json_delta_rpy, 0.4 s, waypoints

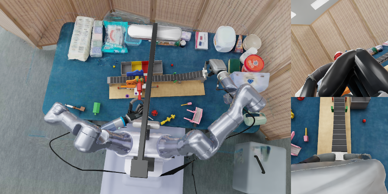R 465 -323 159, -6 50 -86, 99 13 0, 16, tips -10 102 113, -23 124 133, -28 81 85, -45 82 78, -63 85 73. L 249 53 202, 98 -2 22, 9 -86 -50, 15, tips -6 94 115, 14 114 144, 16 84 79, 34 89 74, 51 87 66. Camera -70 -10 1304, 29 3 -96, 9 -100 0

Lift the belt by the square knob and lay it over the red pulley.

{"right": {"position": {"x": -1.1, "y": 9.6, "z": 49.7}, "rotation": {"roll": -0.2, "pitch": 0.0, "yaw": 0.1}, "grip": 0.00, "thumb": {"thumb_x": -0.1, "thumb_y": -0.1, "thumb_z": 0.2}}, "left": {"position": {"x": -0.1, "y": 0.0, "z": -0.1}, "rotation": {"roll": -0.1, "pitch": 0.1, "yaw": 0.0}, "grip": 0.00, "thumb": {"thumb_x": 0.1, "thumb_y": -0.1, "thumb_z": 0.3}, "index": {"index_x": 0.0, "index_y": 0.2, "index_z": 0.1}, "middle": {"middle_x": 0.0, "middle_y": 0.0, "middle_z": -0.1}}}
